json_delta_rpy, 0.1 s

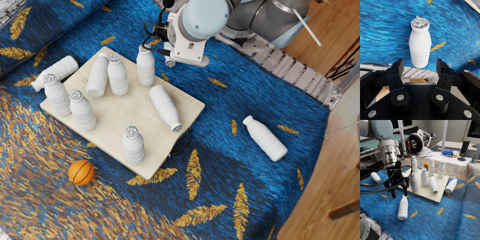R 248 -75 88, -41 -46 -79, 57 -80 17, 61. Camera 783 312 765, -42 -27 -87, -62 79 6

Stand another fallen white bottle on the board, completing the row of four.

{"arm": {"position": {"x": -1.0, "y": -2.5, "z": -6.8}}}
